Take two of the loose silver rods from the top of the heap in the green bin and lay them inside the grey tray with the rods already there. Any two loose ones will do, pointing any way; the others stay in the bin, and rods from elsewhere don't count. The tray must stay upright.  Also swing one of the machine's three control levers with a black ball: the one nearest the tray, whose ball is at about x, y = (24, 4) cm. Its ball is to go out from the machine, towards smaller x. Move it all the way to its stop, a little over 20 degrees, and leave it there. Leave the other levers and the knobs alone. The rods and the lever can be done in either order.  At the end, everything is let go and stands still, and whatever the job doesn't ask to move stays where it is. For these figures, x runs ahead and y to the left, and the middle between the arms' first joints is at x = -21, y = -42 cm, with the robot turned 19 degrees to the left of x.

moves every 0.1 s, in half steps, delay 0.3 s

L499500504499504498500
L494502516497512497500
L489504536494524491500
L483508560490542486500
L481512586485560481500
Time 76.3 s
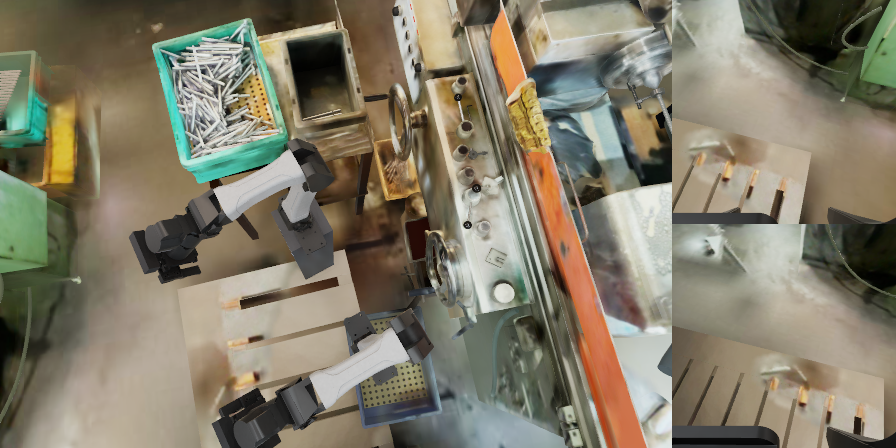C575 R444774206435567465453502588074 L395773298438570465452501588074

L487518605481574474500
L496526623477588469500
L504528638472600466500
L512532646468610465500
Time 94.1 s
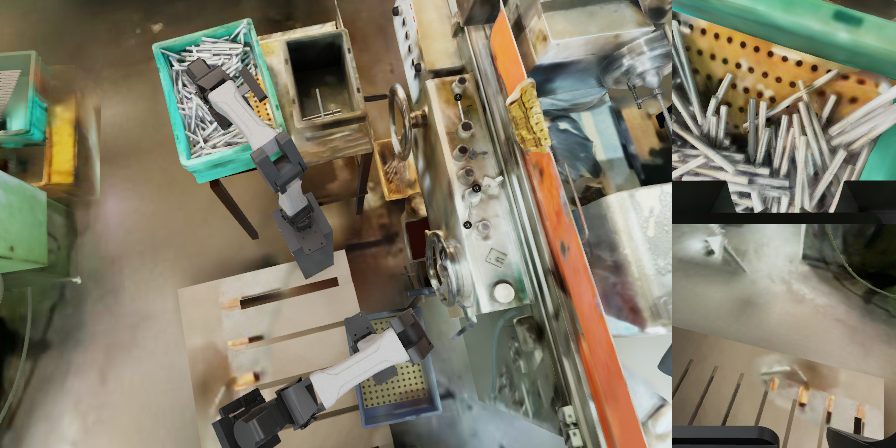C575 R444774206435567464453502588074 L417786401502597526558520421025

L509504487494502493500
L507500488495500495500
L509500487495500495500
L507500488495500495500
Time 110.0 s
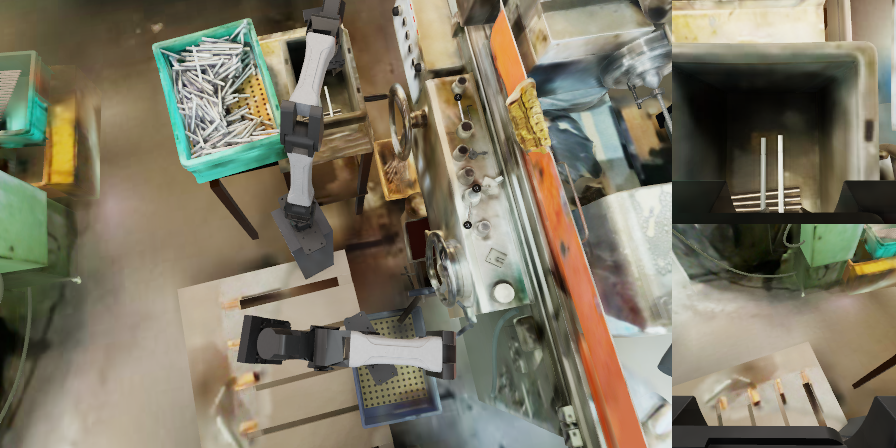C575 R452769255424564510515502599044 L490783440494593535598499519025

R558520580503534489500 L499506488491496505500
R561520575502532491500 L501506496495498503500
R563522572502532491500 L502504499
R566522569500530492500 L502504501
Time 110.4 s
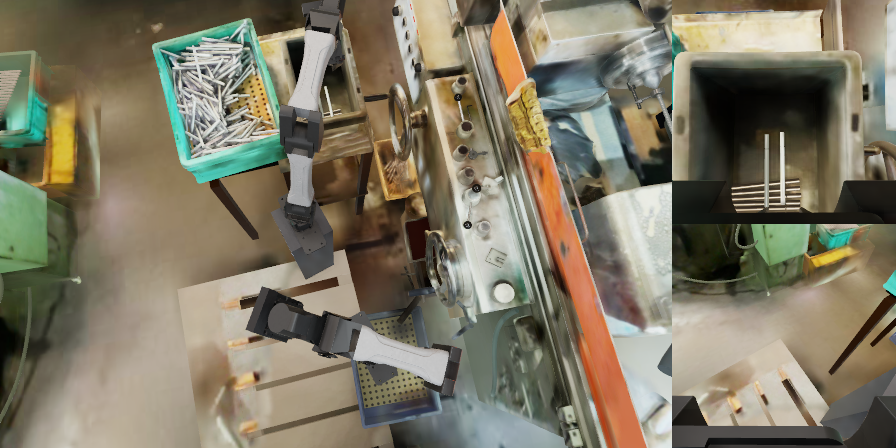C575 R458769269428564527536501593044 L489777438493593536598499519025

R563522564500530492500 L501506504
R563520560500528492500 L501510504
R563520558500528492500 L499514504
R563518558500528494500 L499514504
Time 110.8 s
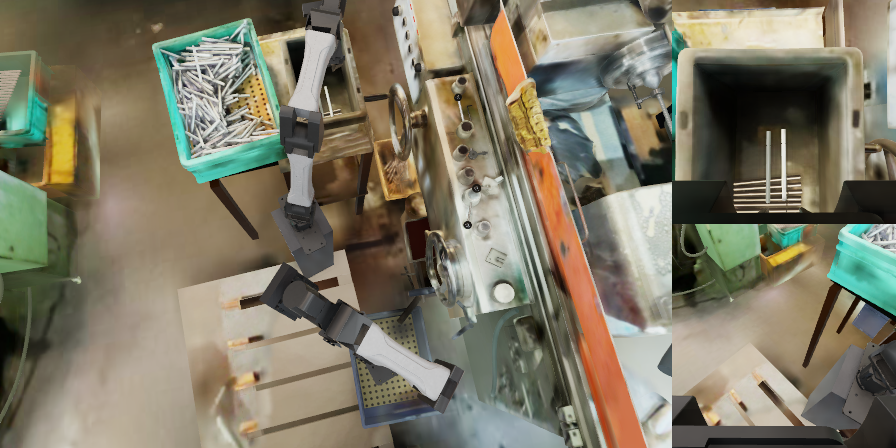C575 R466769283436564544555498583044 L489776437493593536598500520025

R563518560500526494500 L501512504
R561518558501524496500 L501508502
R558516561501524498500
R552516565503520497500
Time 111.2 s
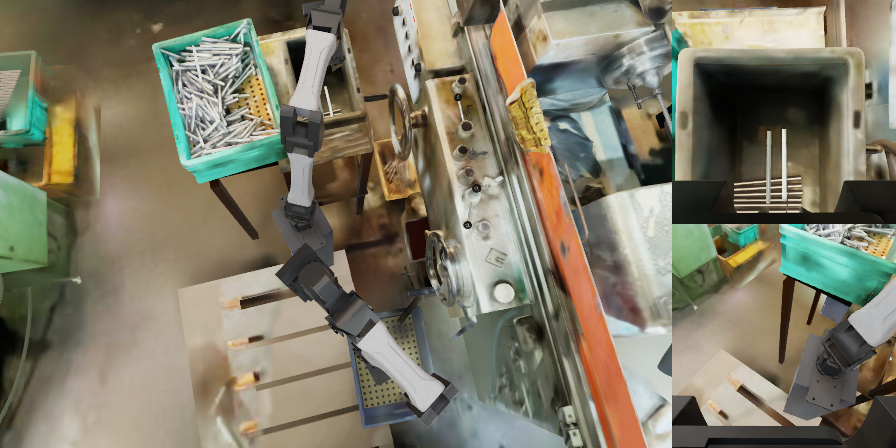C575 R477770294447564556571496571044 L489776437492593535598501520025

R550516570505520497500
R549516574505518497500
R549518574505518497500
R551516575507516496500
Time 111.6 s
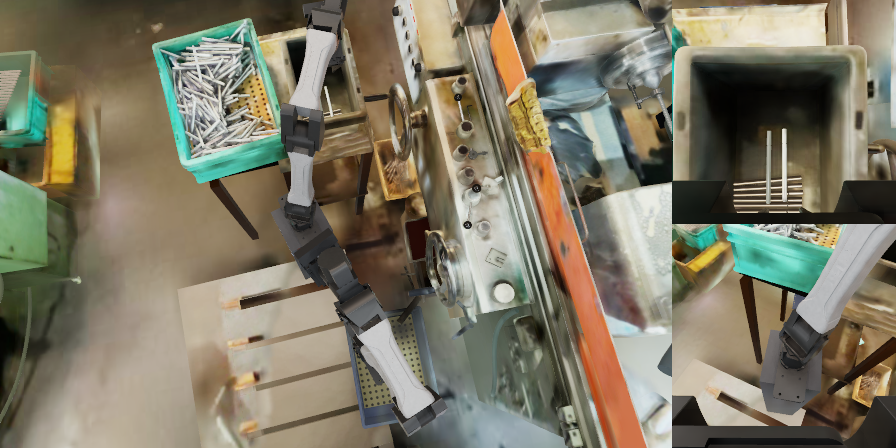C575 R487770303458564565582495557044 L489777438492594534598501520025

R551514575507514496500
R552514577507514496500
R552514577510512497500
R552512579514512496500
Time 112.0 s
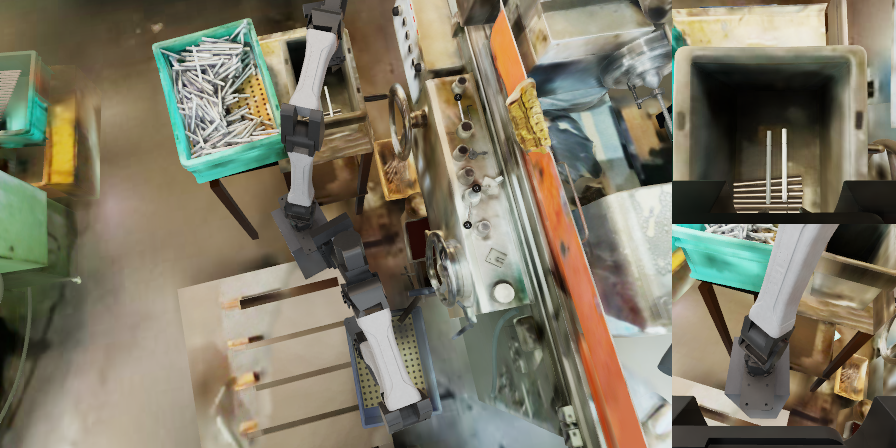C575 R497771314469563571589492546044 L489777438492594534598501520025

R554510579519510495500
R555512581521510494500
R556516580523510494500
R559514582523510492500
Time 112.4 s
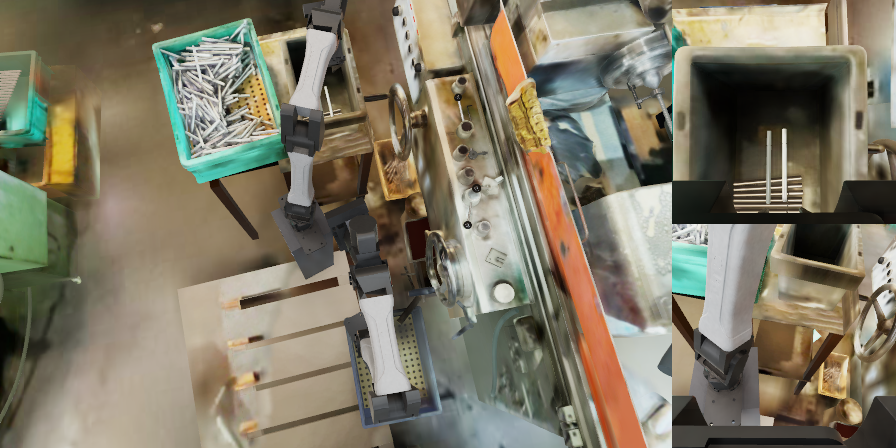C575 R506773325477560577593489536044 L489777438492594534598501520025

R559512582522510490500
R559510584522510488500
R561510583520510489500
R565512580515510488500
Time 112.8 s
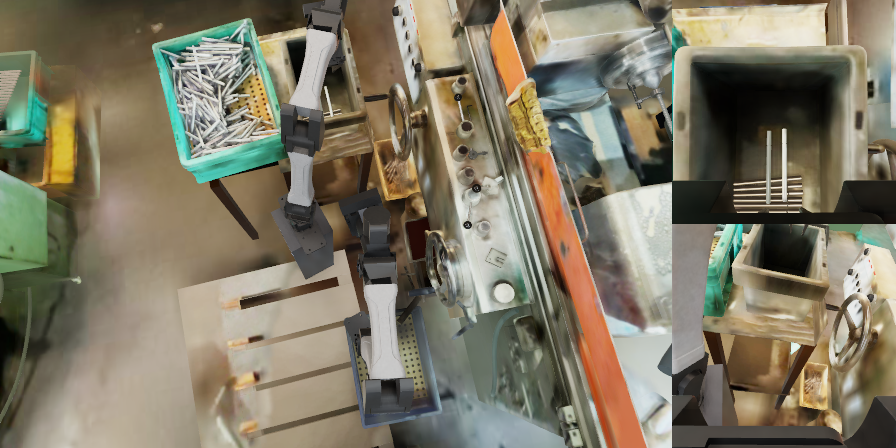C575 R515775335485554583595484527044 L489777438492594534598501520025

R569514579513512488500
R569510579513512488500
R570498583515512488500
R570486585517514487500
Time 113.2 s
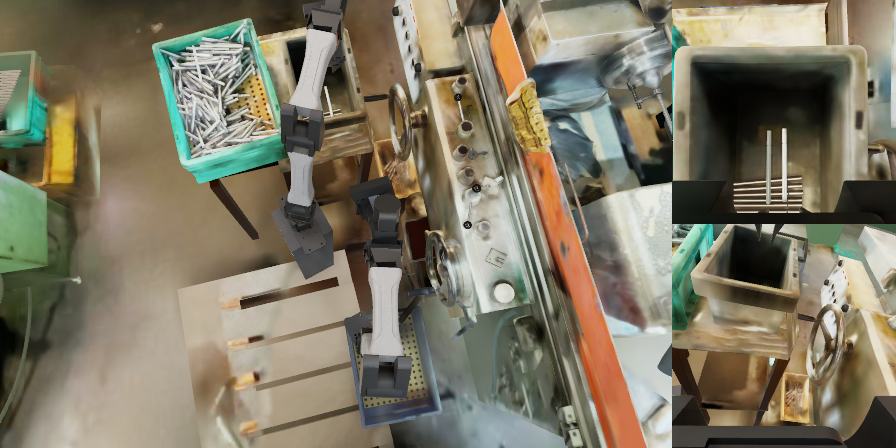C575 R524777346492548587595478520044 L489777438492594534598501520025

R573476588517514487500
R575476588515514488500
R578482585513516486500
R582490582511516487500
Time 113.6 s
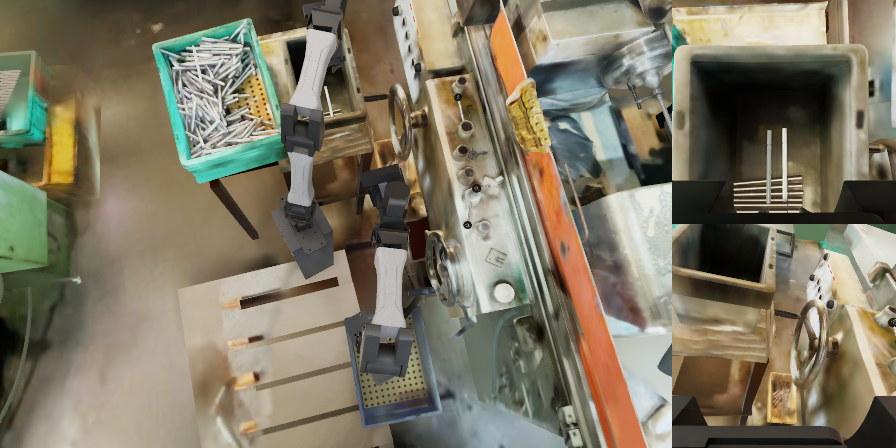C575 R532782356498547588596475515044 L489777437492594534598501520025

R581496578509516487500
R581498578508516490500
R582498575506516490500
R582498575506514492500
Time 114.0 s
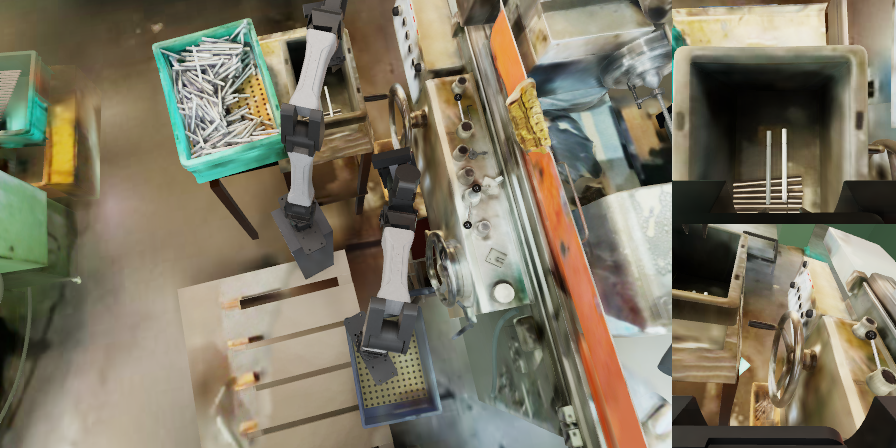C575 R541782368505544590595471509044 L489777438492594534598501520025

R582500573506514492500
R581506572506512492500
R579510572506512492500
R579512572506512492500
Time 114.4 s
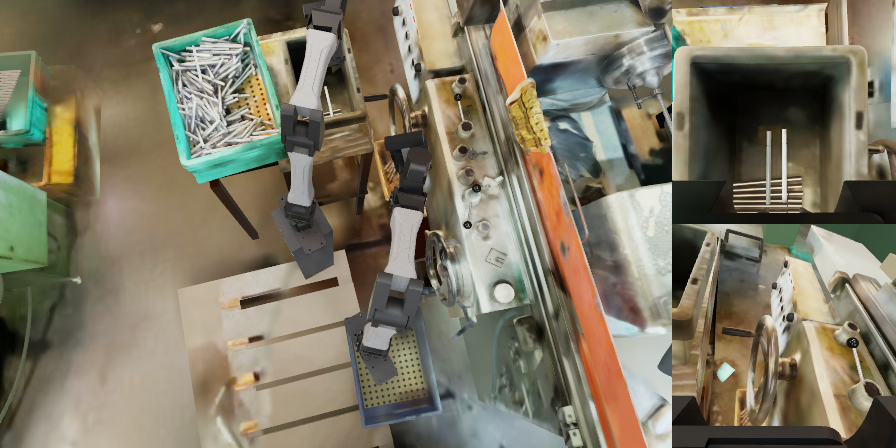C575 R551782380511542590595469503044 L489777438492594534598501520025

R581512572508512492500
R581510572508512492500
R583510569510512491500
R579512564510512491500
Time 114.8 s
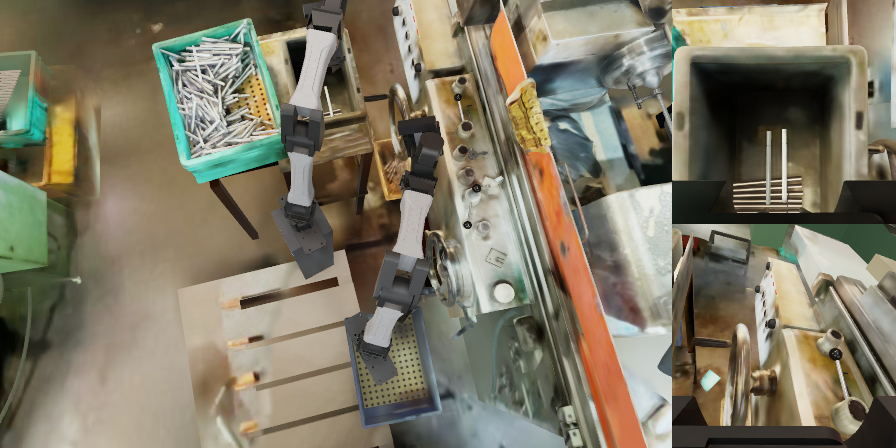C575 R561784391515540591595468498044 L489777438492594534598501520025

R573514555508510492500
R562516546506510492500
R548512531504508493500
R542512524504506493500
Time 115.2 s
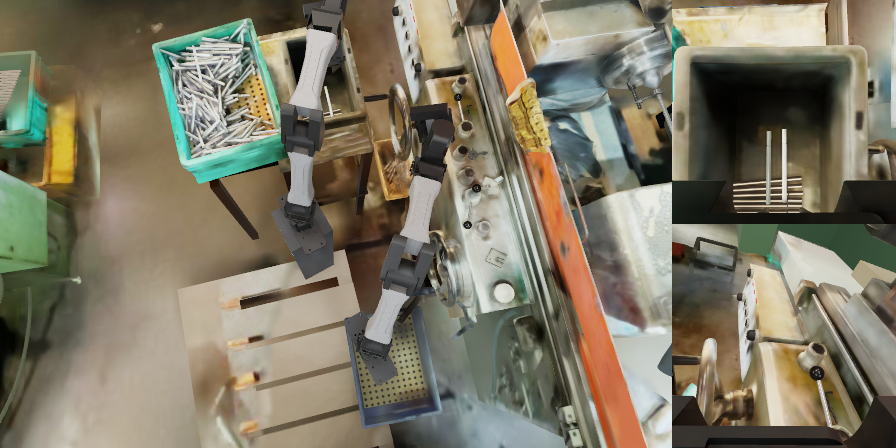C575 R570785402519535592594466493044 L489777438492594534598501520025

R541512522505506495500
R544514524505506495500
R543518522503508495500
R540520518503506495500
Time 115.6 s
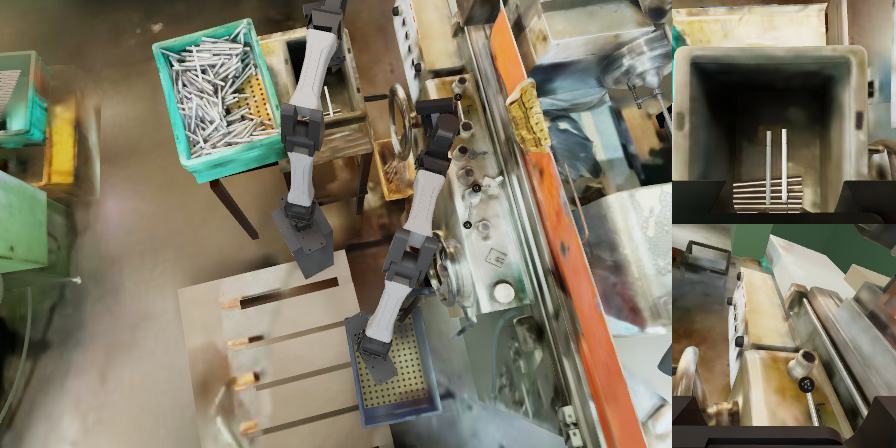C575 R574785406521532592593465491044 L489777438492594534598501520025

R536518519503506495500
R536518517503506495500
R538516517503506495500
R534516512501506496500
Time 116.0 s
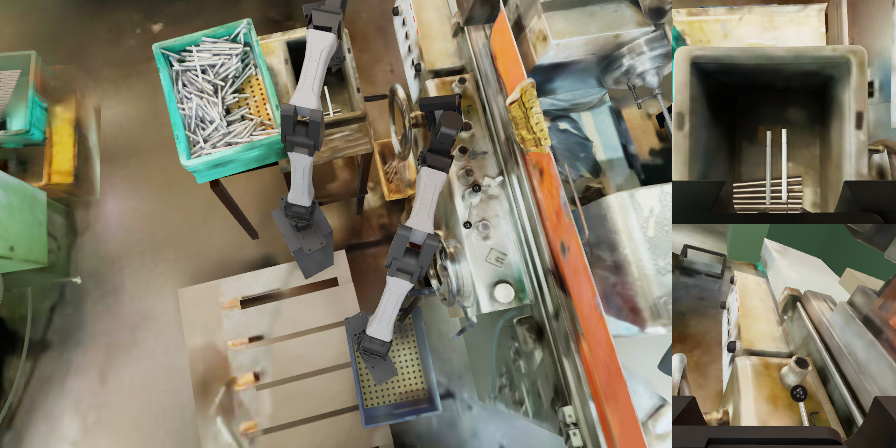C575 R577785409522530593593464489044 L489777438492594534598501520025

R531516508501506496500
R528518503499506496500
R526520503499506496500
R526520503499506496500
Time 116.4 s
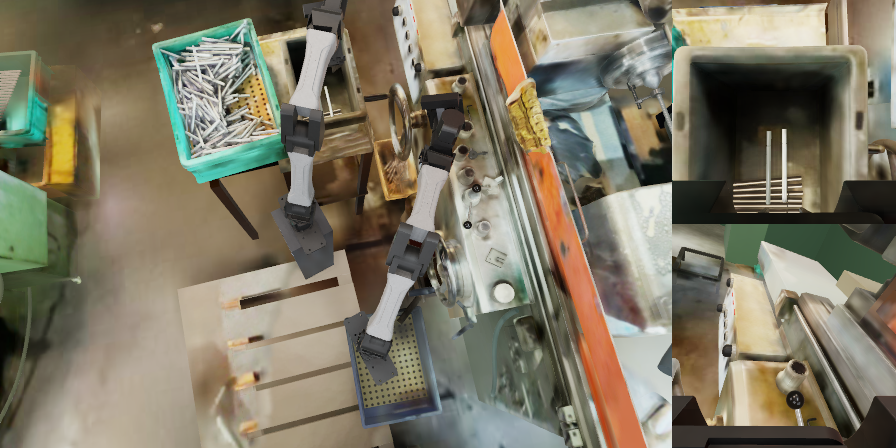C575 R579785412523528593593464488044 L489777438492594534598501520025

R526520503499506496500
R523518500
R516512500
R508500500
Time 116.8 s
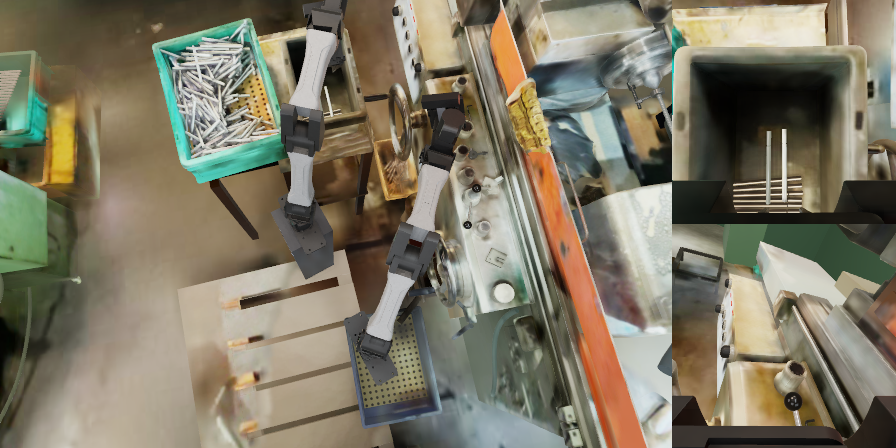C575 R579785412524528593592464488044 L489777438492594534598501520025

R501492502
R497490503
R497492503
R496496501
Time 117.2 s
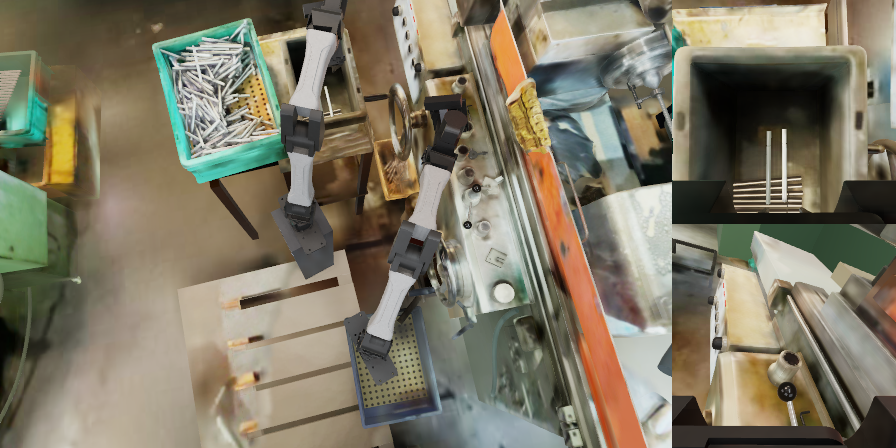C575 R582789412526529592592462486044 L489777438492594534598501520025

R494496502
R494500502
R496500501
R496500501
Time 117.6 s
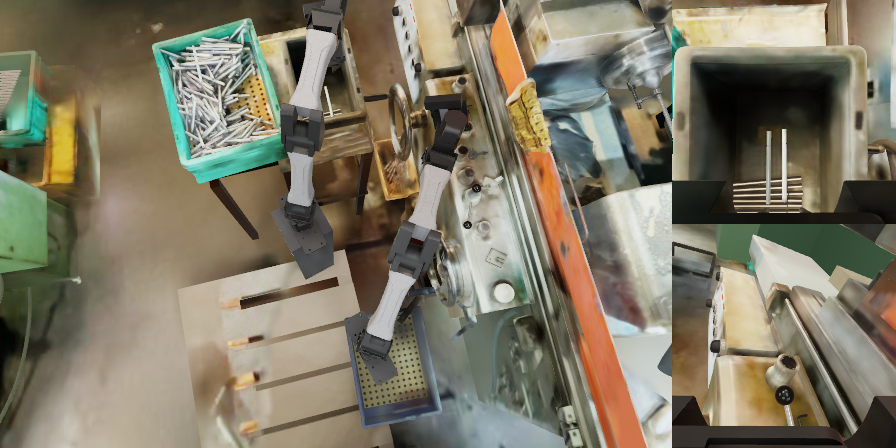C575 R583788412526528592591462485044 L489777438492594534598501520025

R496500501
R496500499
R496500499
R496500499
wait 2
R507512519504500499500
R519522539508500498500
R526532557512500497500
R525548564512500497500
R523554554510500497500
R518546545510500497500
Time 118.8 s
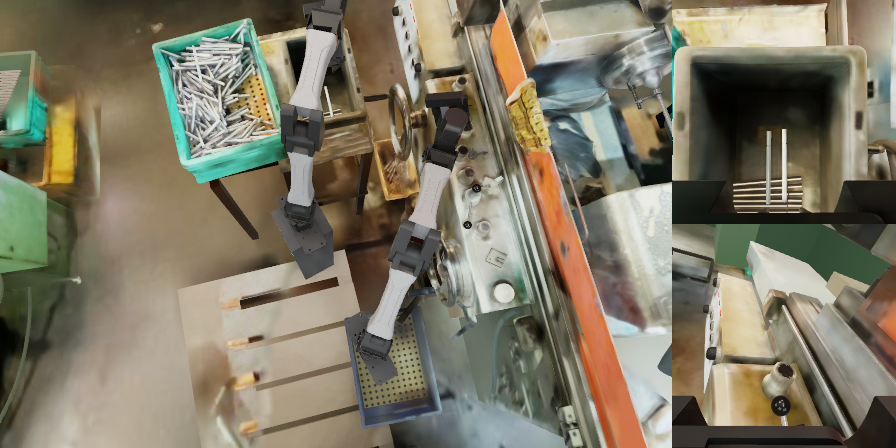C575 R584786416527524593591461484044 L489777438492594534598501520025

R513532532510498497500
R508518523510498497500
R498514515
R490514511502498499500
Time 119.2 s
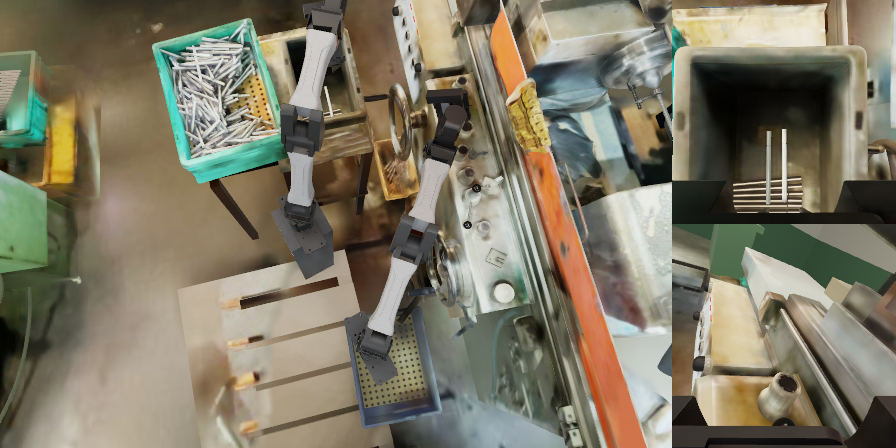C575 R587794425527517595590460481044 L489777438492594534598501520025

R476514512500496500500
R466516513498494501500
R454518514496492501500
R443518513494490502500
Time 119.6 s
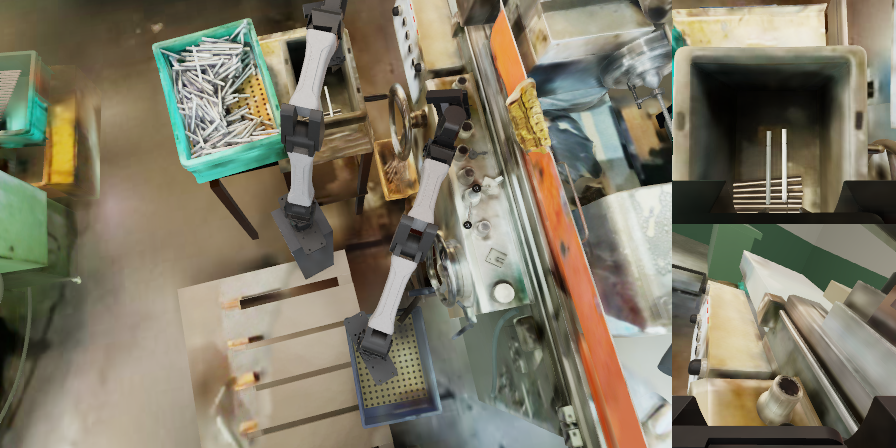C575 R588795426527515595590460480044 L489777438492594534598501520025

R438520508492490502500
R438520502489490505500
R431514496487488506500
R420504494486486508500
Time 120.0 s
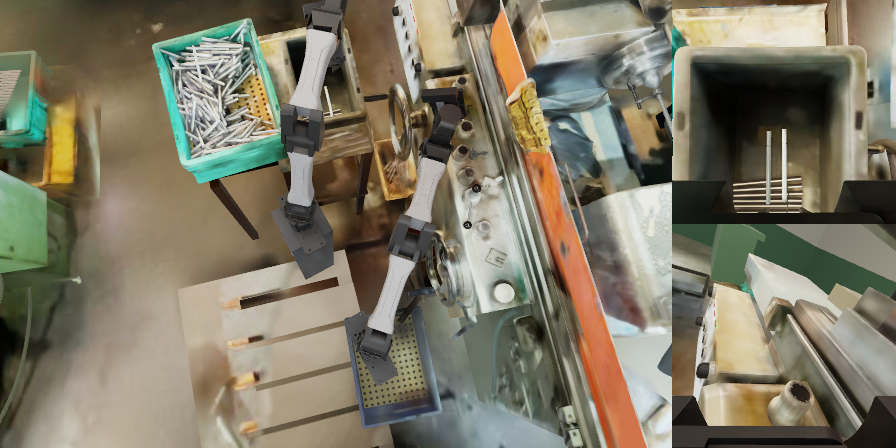C575 R584795428526515595590460482045 L489777438492594534598501520025

R419504492486486508500
R424504493487486507500
R430504492487486507500
R434504493489486507500
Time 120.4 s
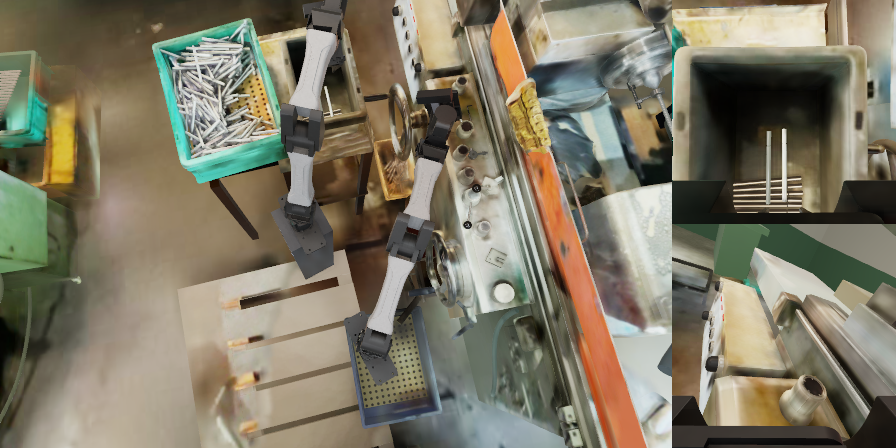C575 R581797427526518595590459484045 L489777438492594534598501520025

R450500491489490507500
R465496486492492508500
R472486479492494508500
R477474467490494509500
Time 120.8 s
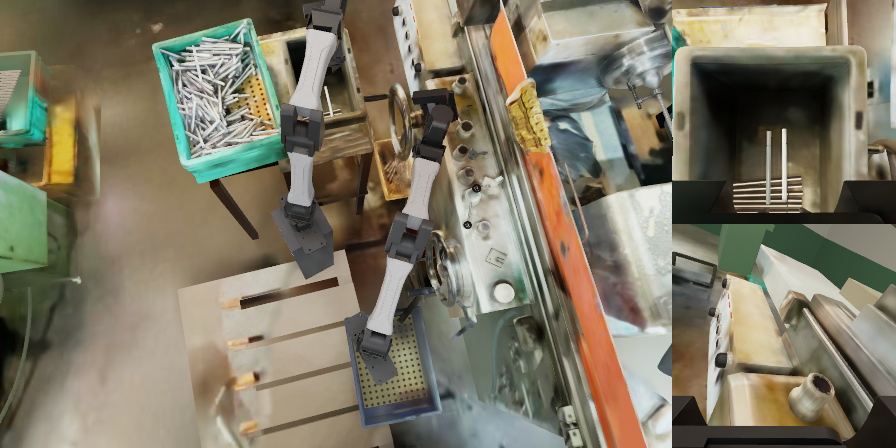C575 R579797425525520595590458485045 L489777438492594534598501520025

R476456450490496509500
R477440438490496511500
R475432428492496510500
R472430433494496508500
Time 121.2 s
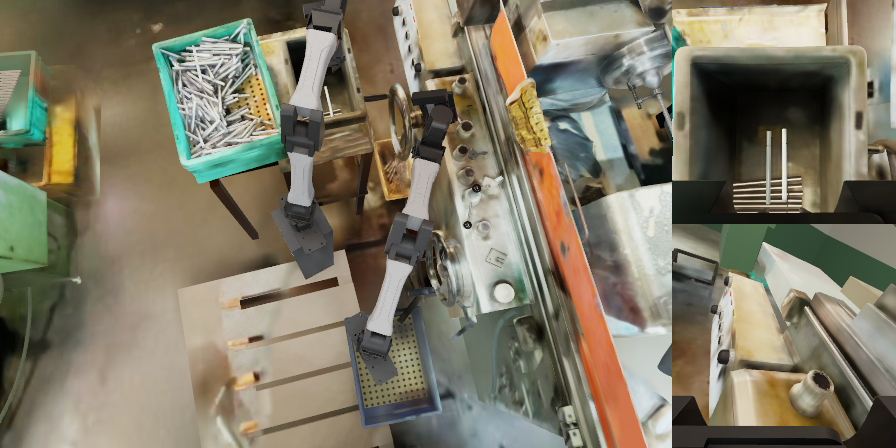C575 R578796423525523594590458487045 L489777438492594534598501520025

R473438439496496507500
R478458456498496507500
R479474460496496507500
R480486462494496508500
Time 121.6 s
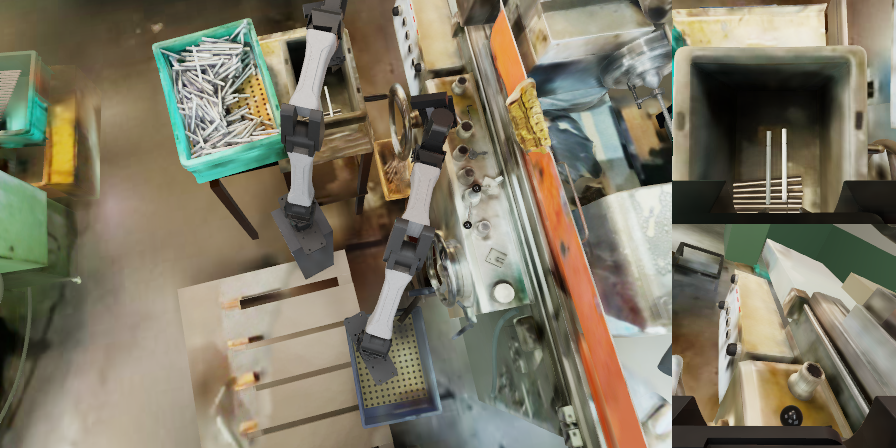C575 R575789415524527593591459489045 L489777438492594534598501520025

R477486461494496508500
R478476462496496507500
R478466464500496506500
R479462466500496506500
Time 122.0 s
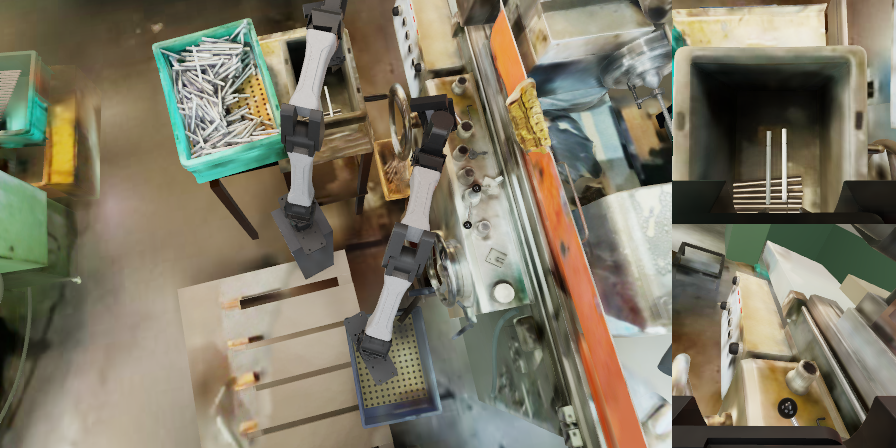C575 R574787411524528593591460489045 L489777438492594534598501520025

R479466466500496506500
R479470468500496506500
R480478472498496507500
R482480478498496507500
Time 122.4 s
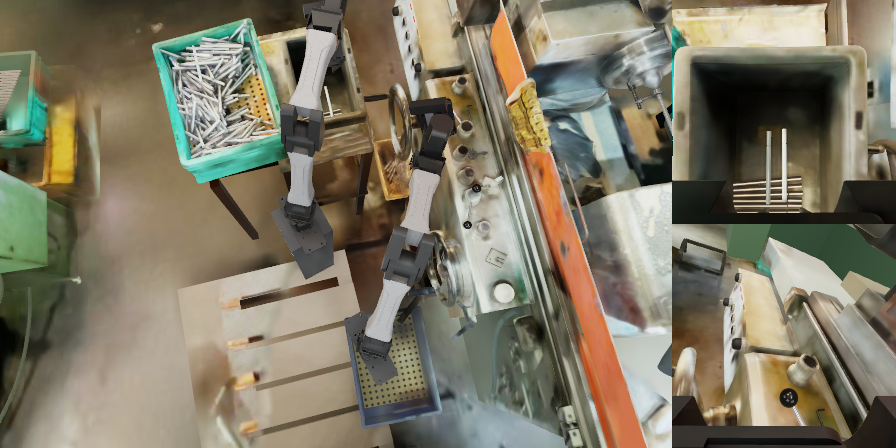C575 R573785408523529593591460490045 L489777438492594534598501520025

R483482482500496506500
R483482482500496506500
R485482481500496506500
R485482481500496506500
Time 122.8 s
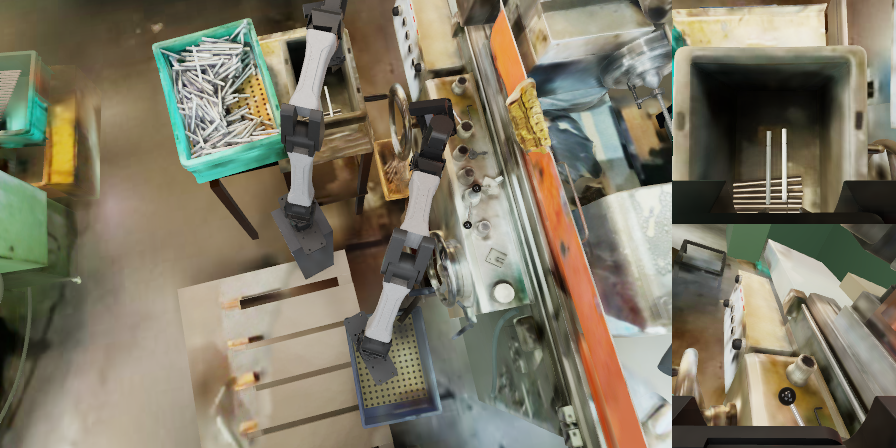C575 R572784406523529593591460490045 L489777438492594534598501520025

R486480485499496504500
R491486490
R495498495
R497512497
R499520498
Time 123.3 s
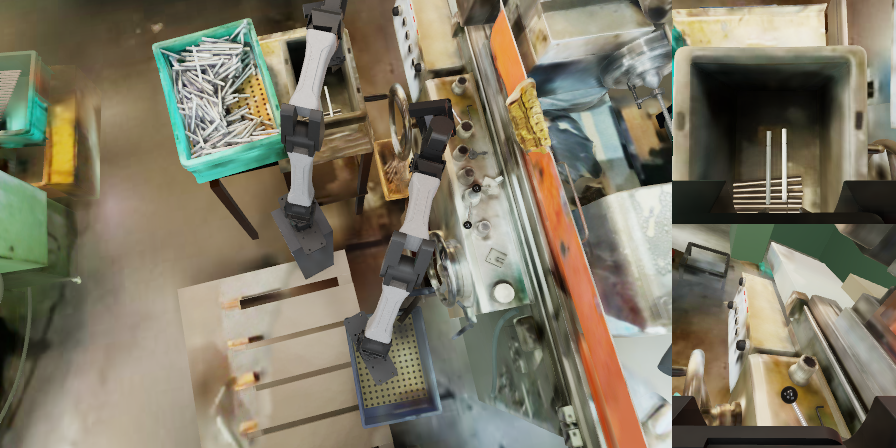C575 R571781404522529593592462491045 L489777438492594534598501520025

R500518500
R501510502
R503506503
R503506503
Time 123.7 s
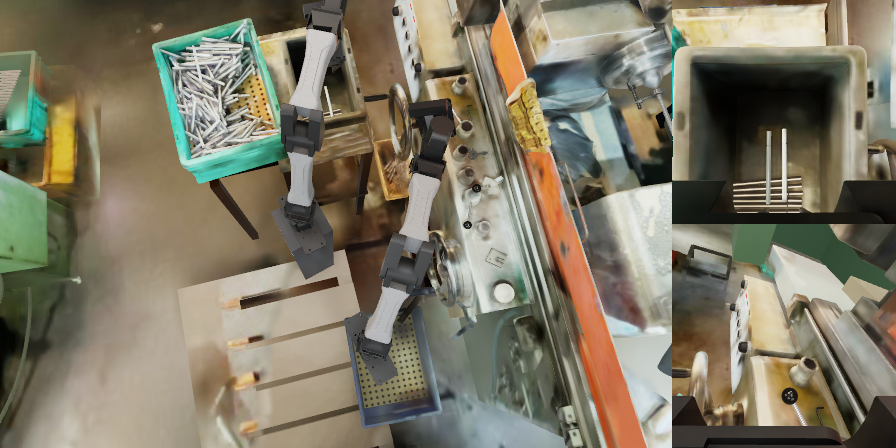C575 R570781404521530593592462492045 L489777438492594534598501520025

R503506503
R503506503
R501506504
R501504504
R501504504
R502504501
R502504501
R502504501
R501504502
R501504502
R501504502
R502504501
R502504501
R501504502
R501504502
R502504501
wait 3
R501496502
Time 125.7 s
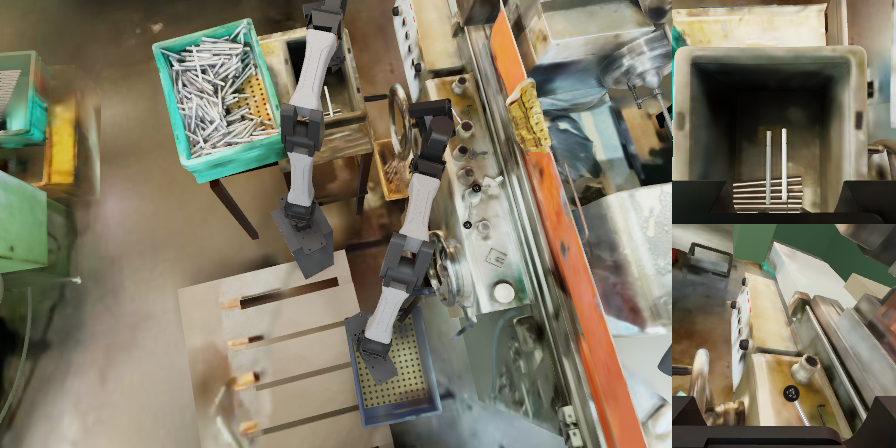C575 R570782404521531593592462492045 L489777438492594534598501520025

R501496502
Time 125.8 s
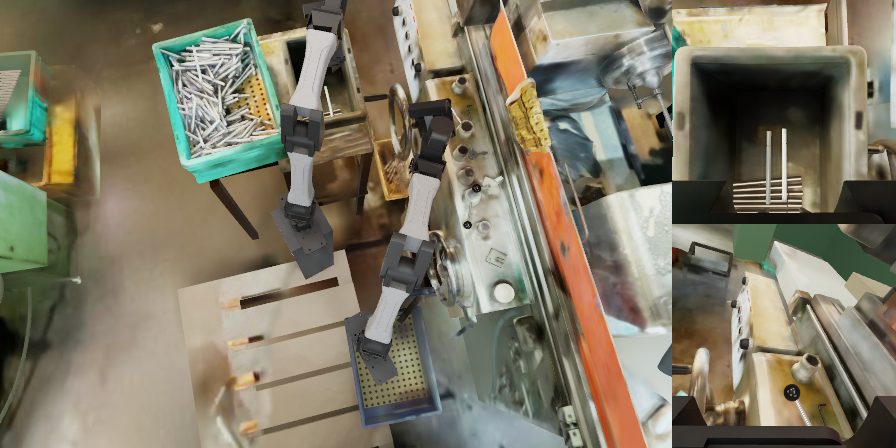C575 R570782404521531593592462492045 L489777438492594534598501520025

done
